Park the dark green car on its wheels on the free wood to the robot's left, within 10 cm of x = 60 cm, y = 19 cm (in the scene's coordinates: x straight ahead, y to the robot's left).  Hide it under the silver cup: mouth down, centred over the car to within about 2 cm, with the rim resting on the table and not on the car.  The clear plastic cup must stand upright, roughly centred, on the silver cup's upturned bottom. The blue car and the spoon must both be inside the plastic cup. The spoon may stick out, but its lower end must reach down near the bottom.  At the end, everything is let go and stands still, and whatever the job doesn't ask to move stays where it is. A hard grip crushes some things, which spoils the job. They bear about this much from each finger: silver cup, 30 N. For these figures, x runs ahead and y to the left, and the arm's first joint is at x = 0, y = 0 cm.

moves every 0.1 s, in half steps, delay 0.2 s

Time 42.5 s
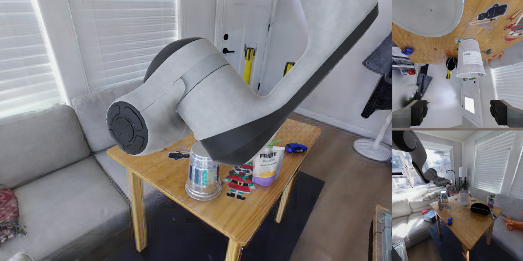C531 R508553373535536586408498538076e590471334

R556504604403500548500
R547510604406502549500
R539516605406502549500
R527524594415502545500
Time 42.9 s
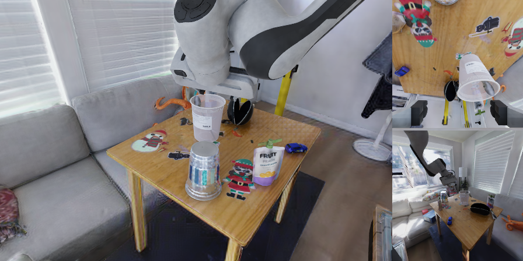C531 R518553391519580557408495538076e611455346

R515530584425502542500
R499528558443502534500
R484528536457502527500
R471520514471502518500
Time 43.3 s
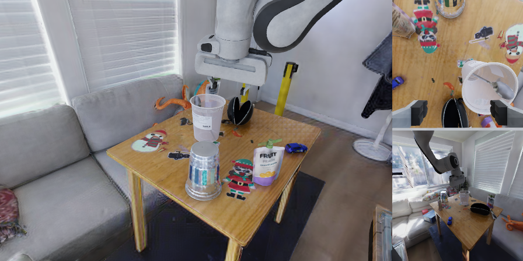C531 R527557407501598519409494540076e623453356

R464508504482504513500
R463498502487504510500e488516517
R465490506489504510500
R468490511491504509500
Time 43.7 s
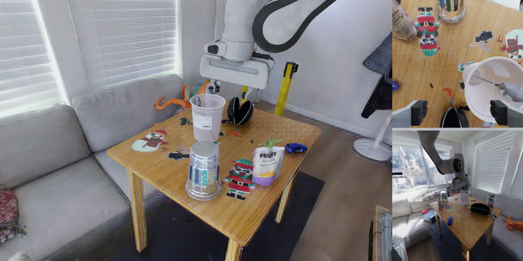C531 R528561409496600507409493540076e626455361

R471490514493504508500
R472492516494504507500
R477496513495502504500
R485502510
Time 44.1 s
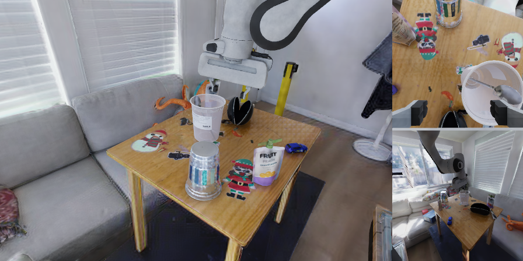C531 R526560408493600505409492542076e625455362

R494506505
R498504501
hold
R504496498
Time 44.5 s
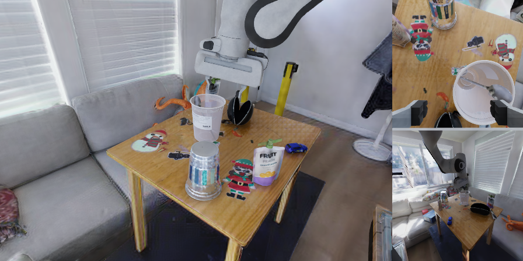C531 R523560410491600503410491542076e624457363

R505494497
R506494499
R506494499
R506494499
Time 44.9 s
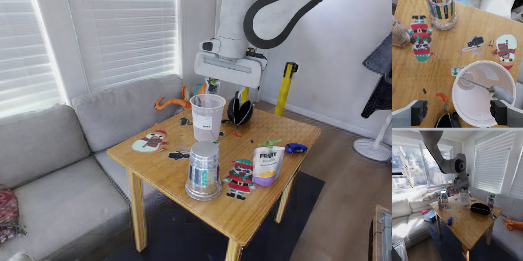C531 R523561410491600503410491542076e624457364

R505494497
R505494497
R504496498
R504496498
R504498498
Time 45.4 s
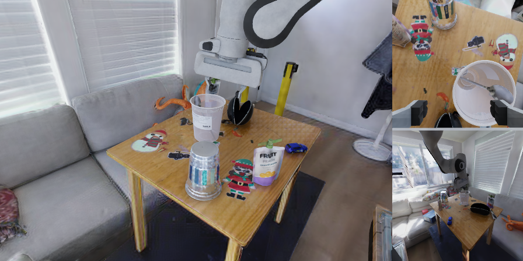C531 R523560410492600503410491542076e624457363

R503500496
R503502496
R503504496
R503504496
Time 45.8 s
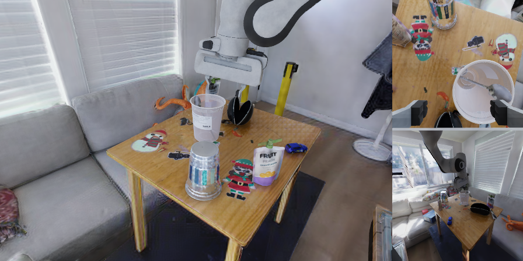C531 R524560410492600503410491542076e624457363

R503502496
hold
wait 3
R500508500501500502460
R500516500501500502460
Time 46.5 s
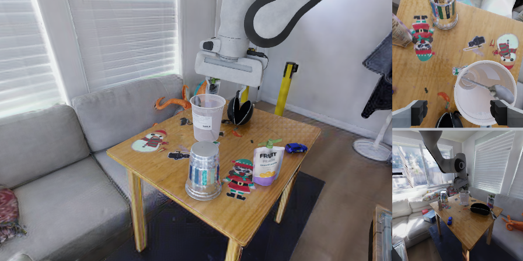C531 R524560410492600503410492542076e624457363

R498536501501500502468
R497552504501500502490
R494568505503500501509
R487582506
